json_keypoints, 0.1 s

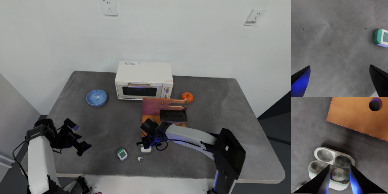R 234 10 30, 12 21 -97, 31 -94 -16, 24. L 199 325 136, 36 -40 -84, -57 -81 14, 77. Camera -70 46 812, 64 -1 -77, 2 -100 3
{"right": {"points": [219.3, -15.0, 146.8, 226.8, 30.7, 33.9, 240.6, -10.7, 26.7]}, "left": {"points": [155.9, 372.5, 236.9, 171.0, 285.3, 142.4, 226.8, 363.8, 128.9]}}

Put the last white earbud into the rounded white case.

{"right": {"points": [221.6, -14.7, 155.4, 229.8, 30.6, 42.5, 243.6, -10.0, 35.5]}, "left": {"points": [156.0, 372.7, 237.0, 170.7, 285.1, 142.5, 227.1, 364.5, 128.8]}}
